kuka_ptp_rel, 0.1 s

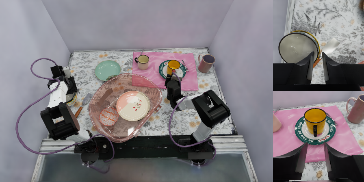R joints 27 97 33 52 40 8, 410 -207 103, 97 -21 -15, -22 -98 1, 42. L joints 23 85 64 -37 3 5, 321 438 111, 50 16 -85, 31 -95 0, 22. Camera -183 16 952, 51 2 -86, 0 -100 -3

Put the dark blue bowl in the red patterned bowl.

R: GRIP(42.4)
L: PTP_REL {A1 0.04, A2 0.06, A3 -0.24, A4 0.25, A5 0.02, A6 0.04}
L: GRIP(21.8)
